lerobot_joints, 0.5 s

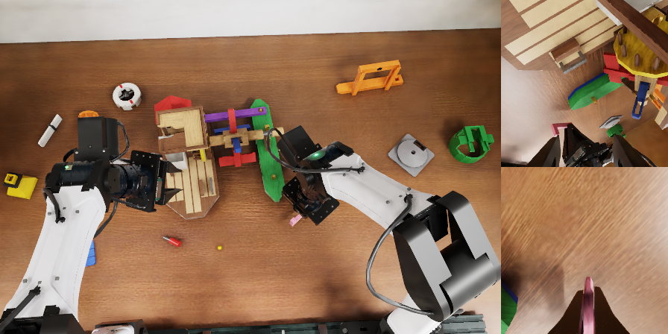R joints 28 104 62 -49 0 79, 268 -105 44, -2 -1 -100, -77 -64 3, 6. L joints 1 81 57 -47 33 -78, 301 163 160, 28 -54 -79, 89 -16 43, 34. Camera 19 32 914, 37 -2 -93, -4 -100 0
{"right_j1.pos": 28.4, "right_j2.pos": 104.0, "right_j3.pos": 62.0, "right_j4.pos": -48.5, "right_j5.pos": 0.3, "right_j6.pos": 79.4, "right_grip.pos": 6, "left_j1.pos": 1.1, "left_j2.pos": 81.1, "left_j3.pos": 57.0, "left_j4.pos": -46.5, "left_j5.pos": 32.8, "left_j6.pos": -77.6, "left_grip.pos": 36}

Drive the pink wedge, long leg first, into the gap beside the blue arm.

{"right_j1.pos": 29.7, "right_j2.pos": 96.1, "right_j3.pos": 69.8, "right_j4.pos": -43.4, "right_j5.pos": -4.1, "right_j6.pos": 79.2, "right_grip.pos": 0, "left_j1.pos": -9.2, "left_j2.pos": 66.2, "left_j3.pos": 50.2, "left_j4.pos": -29.0, "left_j5.pos": 17.7, "left_j6.pos": -89.5, "left_grip.pos": 37}
